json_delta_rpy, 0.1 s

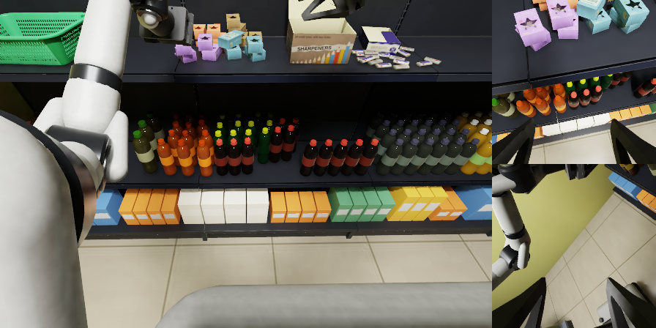R 564 -55 269, -4 86 -51, 59 -39 -70, 52. L 709 214 163, 77 -15 -62, -20 -98 0, 65. Base. Camera 67 58 386, 69 -1 -73, -1 -100 0

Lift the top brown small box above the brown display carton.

{"left": {"grip": 0.71}, "base": {"forward": 3.8, "left": -2.9, "turn_left": 0.2}}
